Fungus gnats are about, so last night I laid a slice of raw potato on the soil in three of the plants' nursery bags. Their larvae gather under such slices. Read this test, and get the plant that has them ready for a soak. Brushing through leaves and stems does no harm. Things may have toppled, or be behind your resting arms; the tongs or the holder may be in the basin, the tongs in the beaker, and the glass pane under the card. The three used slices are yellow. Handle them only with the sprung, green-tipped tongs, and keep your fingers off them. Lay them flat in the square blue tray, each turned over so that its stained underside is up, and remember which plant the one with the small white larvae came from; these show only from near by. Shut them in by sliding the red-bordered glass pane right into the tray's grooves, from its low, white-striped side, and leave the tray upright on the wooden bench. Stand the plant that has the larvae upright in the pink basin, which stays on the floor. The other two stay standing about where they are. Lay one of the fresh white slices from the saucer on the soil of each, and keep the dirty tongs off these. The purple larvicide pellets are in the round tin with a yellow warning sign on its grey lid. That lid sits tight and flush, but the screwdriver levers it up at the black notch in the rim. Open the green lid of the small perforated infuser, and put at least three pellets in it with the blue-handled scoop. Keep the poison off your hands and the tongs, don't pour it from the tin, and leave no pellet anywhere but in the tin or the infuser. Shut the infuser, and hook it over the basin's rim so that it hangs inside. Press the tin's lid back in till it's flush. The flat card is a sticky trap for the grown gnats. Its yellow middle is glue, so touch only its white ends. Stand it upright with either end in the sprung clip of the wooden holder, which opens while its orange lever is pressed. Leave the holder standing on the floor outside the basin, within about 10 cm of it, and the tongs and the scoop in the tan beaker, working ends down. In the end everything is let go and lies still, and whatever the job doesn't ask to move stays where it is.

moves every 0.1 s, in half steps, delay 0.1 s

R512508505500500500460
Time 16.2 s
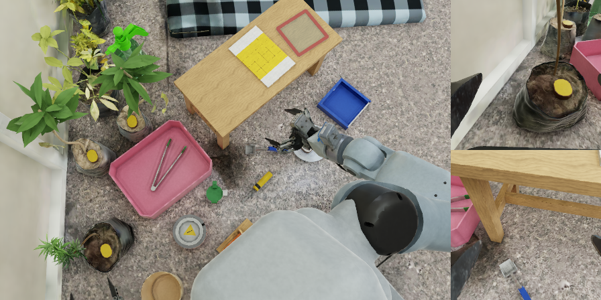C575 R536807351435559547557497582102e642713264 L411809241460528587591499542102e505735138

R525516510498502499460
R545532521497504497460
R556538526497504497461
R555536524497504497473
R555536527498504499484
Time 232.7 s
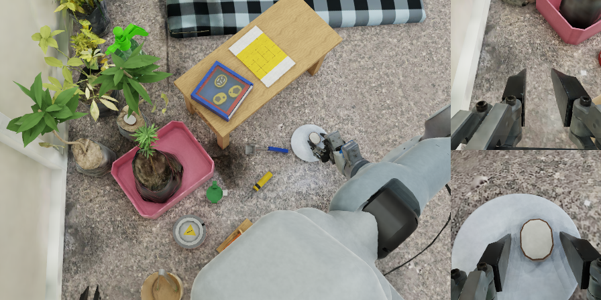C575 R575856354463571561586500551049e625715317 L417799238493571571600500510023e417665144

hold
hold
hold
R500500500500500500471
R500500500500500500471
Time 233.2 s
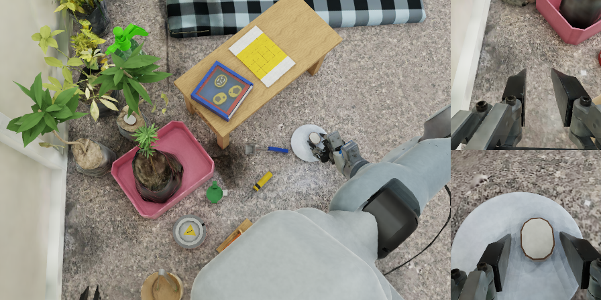C575 R575856354463571561586500551046e625716317 L417799238493571571600500510023e417665144

R500500500500500500479
R500500500500500500489
R500500500500500500489
R500500500500500500489
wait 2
R500488500
R498478499
R480460489500498500490
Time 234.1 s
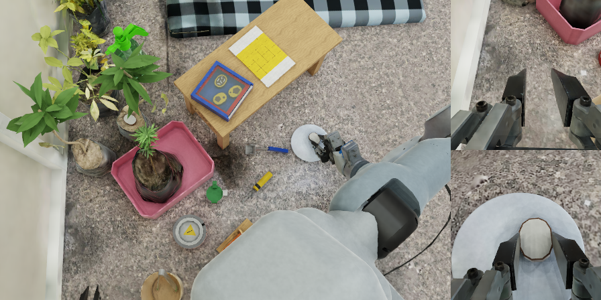C575 R576854354464571561586500551031e626714317 L417799238493571571600500510023e417665144

R461450478500494500490
R441456467499490502490e515474494
R433466468499490502490e515488489
R435470469499492502490
R454478480499494502490
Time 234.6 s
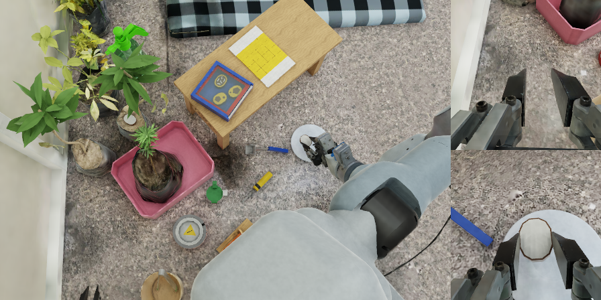C575 R563845348460571558582499558031e628710318 L417799238493571571600500510023e417665144

R453480482499492502490
R443476481502490501490
R428472474500490503490e505506491
R447480480499494502490e506506487
R448480481500494503490
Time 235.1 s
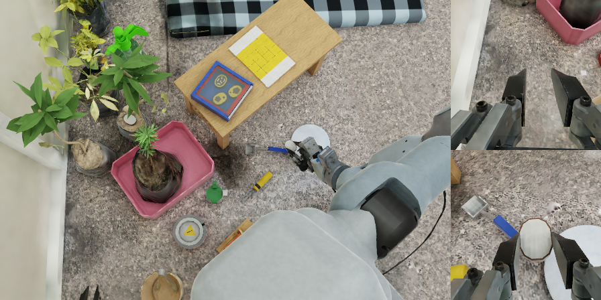C575 R552841343456571555577500563031e628710318 L417799238493571571600500510023e417665144

R440480479502490501490
R426476473499488502490
R446480484499492502490
R446480487500492503490
R437480482502490501490
